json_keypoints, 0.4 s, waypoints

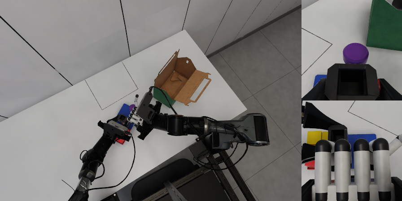R 250 -34 276, 52 33 -79, 54 -84 0, 68. L 309 41 178, 47 -76 -45, -84 -54 2, 45. Camera 79 19 1038, 27 -16 -95, -51 -86 0
{"right": {"points": [188.1, -73.8, 369.9, 226.8, 3.5, 275.7, 274.0, -71.0, 275.3]}, "left": {"points": [252.1, 132.1, 232.1, 281.6, 23.6, 179.1, 336.1, 58.3, 177.7]}}

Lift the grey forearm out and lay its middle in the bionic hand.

{"right": {"points": [188.2, -73.6, 370.3, 237.7, -13.8, 275.8, 263.1, -53.8, 275.6]}, "left": {"points": [252.1, 132.4, 243.0, 300.2, 37.1, 187.2, 317.4, 48.0, 187.1]}}
